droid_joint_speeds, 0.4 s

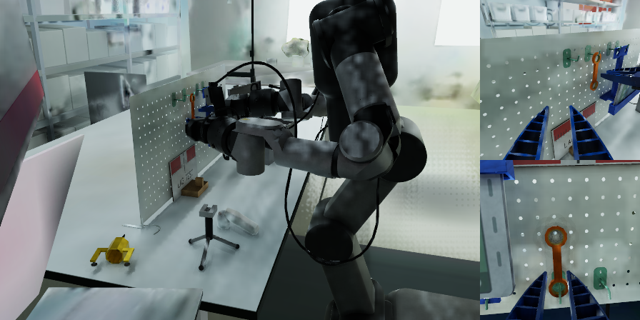R joints -17 -20 58 -119 -121 -69 -20, 440 -39 282, 99 4 -16, -4 100 1, 24. L joints 15 39 -5 -120 -57 -22 2, 393 155 290, 77 -64 0, -64 -77 0, 25. Camera -49 1175 575, 27 -90 -34, -96 -29 0

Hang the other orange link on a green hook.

[0.05, -0.01, 0.05, -0.07, 0.05, -0.03, -0.01, 0.76, 0.00, 0.00, 0.00, 0.00, 0.00, 0.00, 0.00, 0.75]
